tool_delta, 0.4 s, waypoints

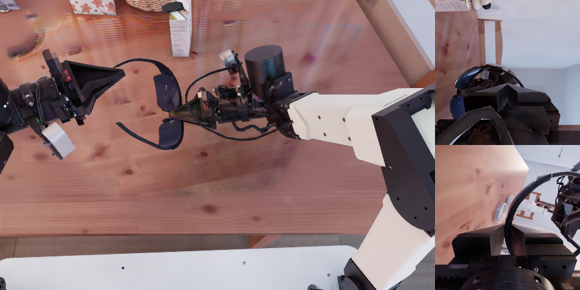R -26 597 308, -94 34 -3, -32 -92 -23, 8. L -115 489 320, 89 3 46, 3 -100 1, 0. Camera 725, 8 92 39, 100 -8 0

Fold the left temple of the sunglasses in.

R515521482483497513492 L503510542498481500500
